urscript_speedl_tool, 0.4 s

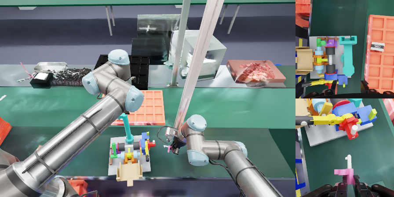R 142 851 411, -21 97 12, 26 -6 96, 14. L -106 633 515, 1 100 1, -7 -1 100, 48. Camera 974, 0 73 68, 100 0 0

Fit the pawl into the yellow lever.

speedl(in_tool([0.047, -0.013, 0.000, 0.01, 0.05, -0.26]), a=5) # right
rq_move(255) # right
speedl(in_tool([0.000, 0.000, 0.000, 0.00, 0.00, 0.00]), a=5) # left
rq_move(118) # left
